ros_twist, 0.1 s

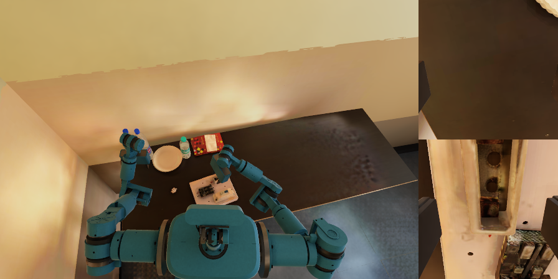R 431 -19 83, -8 16 -98, -88 -47 -1, 58. L 464 423 145, 0 0 -100, 2 -100 0, 72. Camera -113 15 1344, 54 1 -84, 3 -100 0

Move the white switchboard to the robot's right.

right_twist: {linear: {x: 0.007, y: 0.014, z: -0.053}, angular: {x: 0.00, y: 0.00, z: 0.00}}
right_gripper: {position: 0.057}
left_twist: {linear: {x: 0.000, y: 0.000, z: 0.000}, angular: {x: 0.00, y: 0.00, z: 0.00}}
left_gripper: {position: 0.072}
